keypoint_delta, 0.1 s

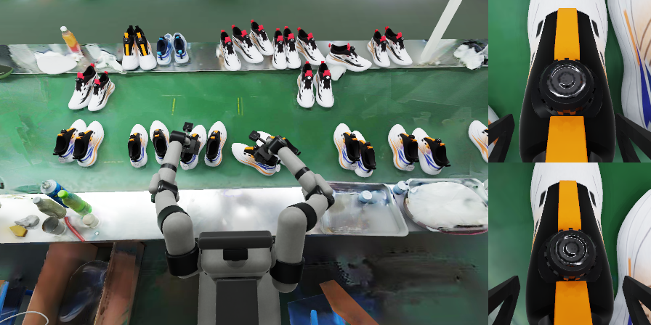R 100 1253 733, -31 93 22, 56 -1 83, 89. L -265 1275 778, 8 93 37, 97 0 -22, 89. Camera 1315, 1 88 48, 100 -1 0

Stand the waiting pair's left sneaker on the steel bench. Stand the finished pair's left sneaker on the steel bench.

R500509499500500498500500498 L501503500500499500500501499
